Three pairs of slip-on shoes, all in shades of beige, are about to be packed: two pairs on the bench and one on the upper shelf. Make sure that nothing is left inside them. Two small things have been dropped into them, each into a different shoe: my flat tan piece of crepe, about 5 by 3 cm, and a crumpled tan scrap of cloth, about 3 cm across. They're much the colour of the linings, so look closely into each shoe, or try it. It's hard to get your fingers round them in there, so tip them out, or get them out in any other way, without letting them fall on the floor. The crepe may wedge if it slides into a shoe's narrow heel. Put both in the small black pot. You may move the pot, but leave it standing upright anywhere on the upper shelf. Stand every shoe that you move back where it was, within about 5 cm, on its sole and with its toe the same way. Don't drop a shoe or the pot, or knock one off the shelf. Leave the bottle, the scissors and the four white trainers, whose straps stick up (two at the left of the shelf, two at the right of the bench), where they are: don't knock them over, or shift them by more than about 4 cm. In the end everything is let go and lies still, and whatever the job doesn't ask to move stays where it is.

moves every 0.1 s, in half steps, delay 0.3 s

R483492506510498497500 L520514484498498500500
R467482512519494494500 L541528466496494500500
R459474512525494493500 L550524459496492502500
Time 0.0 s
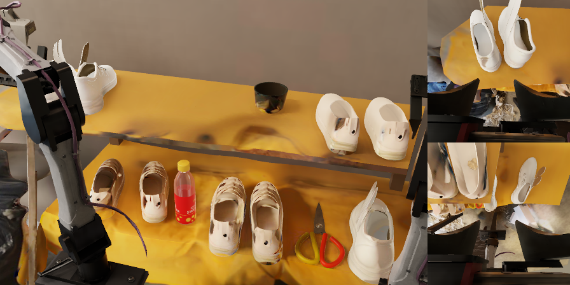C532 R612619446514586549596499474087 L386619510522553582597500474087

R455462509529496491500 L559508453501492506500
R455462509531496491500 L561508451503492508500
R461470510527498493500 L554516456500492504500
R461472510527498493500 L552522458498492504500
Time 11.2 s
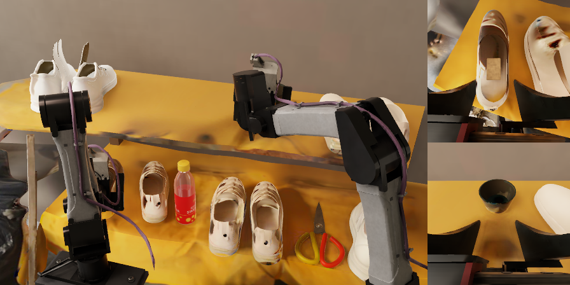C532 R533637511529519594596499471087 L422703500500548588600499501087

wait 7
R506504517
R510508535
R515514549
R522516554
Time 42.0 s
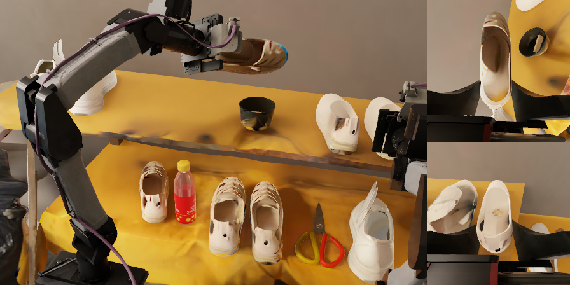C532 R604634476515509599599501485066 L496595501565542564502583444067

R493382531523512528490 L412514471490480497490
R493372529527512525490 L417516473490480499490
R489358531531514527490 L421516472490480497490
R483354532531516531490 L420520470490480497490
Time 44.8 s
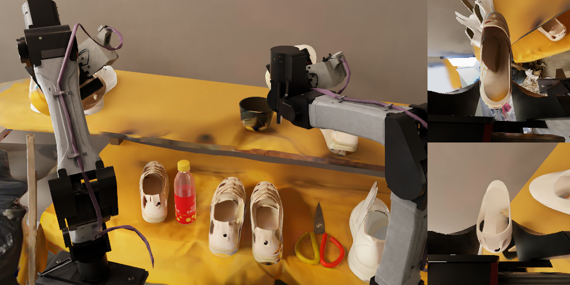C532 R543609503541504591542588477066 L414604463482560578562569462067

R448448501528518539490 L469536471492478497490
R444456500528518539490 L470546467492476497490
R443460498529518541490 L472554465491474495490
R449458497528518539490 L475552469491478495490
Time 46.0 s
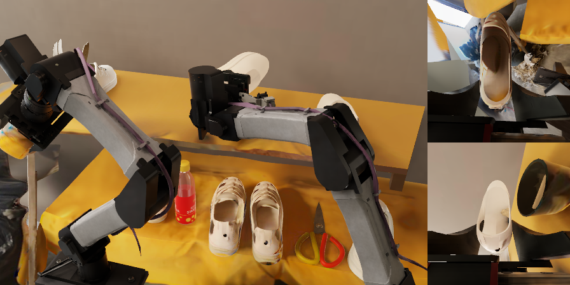C532 R510617506551502586504600495066 L397624449453567558575565487067

R512450495509508511490 L503590524510498477490
R512448495511506511490 L507592531511500475490
R512446495511506511490 L508592541515502474490
R512452495509506509490 L512586541516504476490
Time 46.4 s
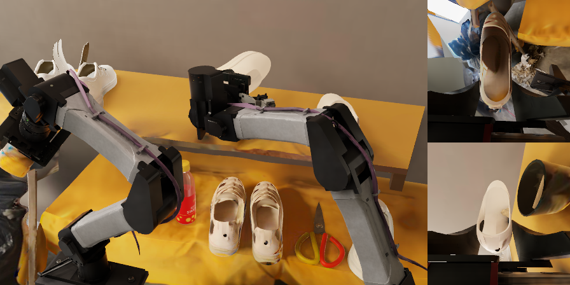C532 R511617506552502585503600495066 L395636451455569557580560491067

R512456495507506507490 L517588544517504472490
R510456495507506507490 L517586550519506472490
R509454493507506507490 L519582548517508472490
R510452495509506509490 L525586550517508470490
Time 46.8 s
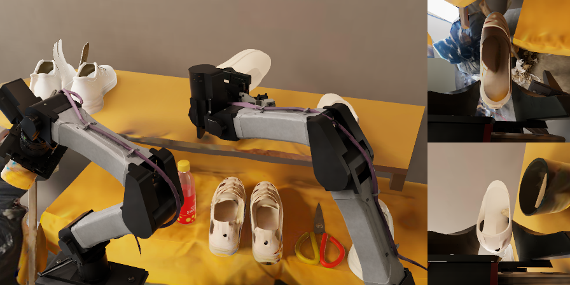C532 R511616506552502585501600497066 L393648458460567563584554496067

R512452495509506509490 L526590556519508468490
R512450495509506509490 L530584551517508468490
R512450495509506509490 L533588549516510464490
R510450495509506509490 L536590553520510466490
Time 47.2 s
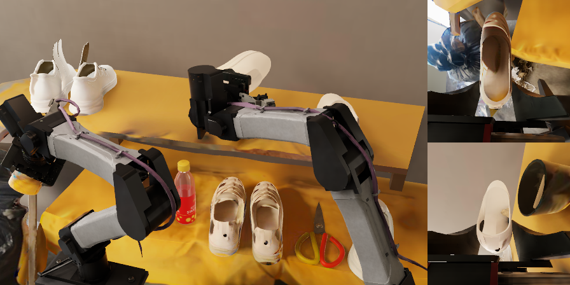C532 R511616506552502585502600496066 L392657465466563570587549499067

R510450495509506509490 L537584548519510466490
R512450495509506509490 L547588545518512462490
R510450495509506509490 L549588547520512462490
R510450495509506509490 L551576541518512464490
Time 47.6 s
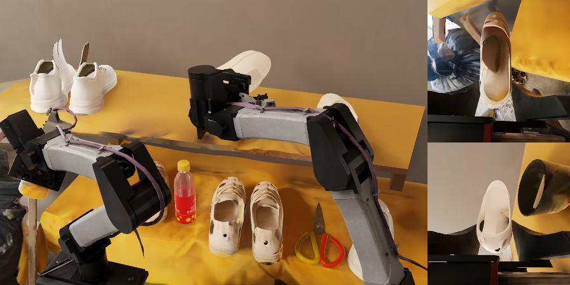C532 R511616506552502585502600496066 L392667474474558577592539501067

R510450495509506509490 L562582536516514460490
R512450495509506509490 L564582537520516458490
R512450495509506509490 L570580535519516456490
R510458495509506509490 L579582528515518452490
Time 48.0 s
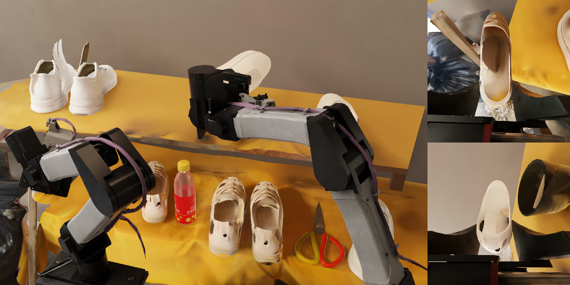C532 R511616506552502585502600496066 L395676483483551584596529502067

R510464495507504507490 L584572519513518454490
R508464495507504507490 L584564515511516455490
R508464495507504507490 L585560505506514457490
R508464495507504507490 L582560499500512460490
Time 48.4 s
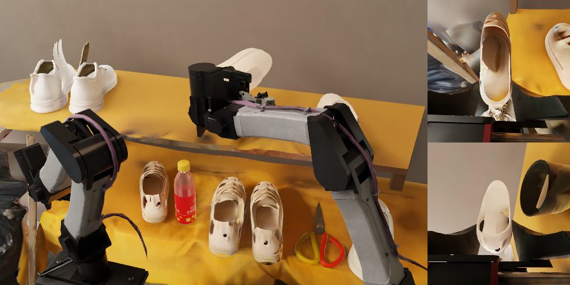C532 R511615506553502585501600497066 L400685493495538592599516499067

R508464495507504507490 L578564492494510466490
R508464495507504507490 L571568490489508471490
R508464495507504507490 L567572489484506478490
R508464495507504505490 L557566488482502484490
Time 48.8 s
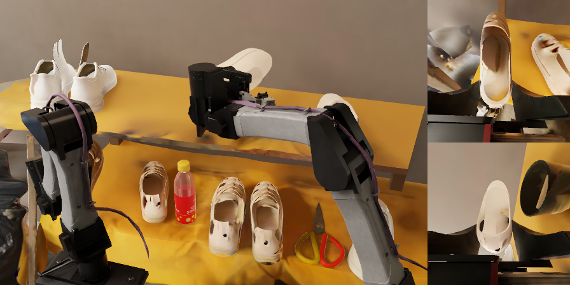C532 R511615506553502585501600497066 L407690497504532595600505494067

R506470495507502505490 L545556487483498490490
R506476495504502504490 L535544488483496494490
R506480495 L529532489485494496490
R506480495 L521522492490494499490
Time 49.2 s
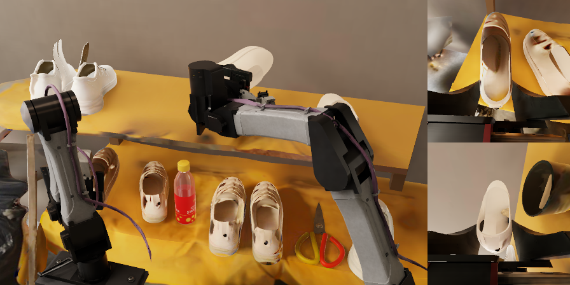C532 R512613506554501584499600500066 L416699499510537592599497490067

R506480495 L517518494492494499490
R504480496 L514518495492494501490
R504480498 L514516497492494501490
R504480498 L512514499494494501490
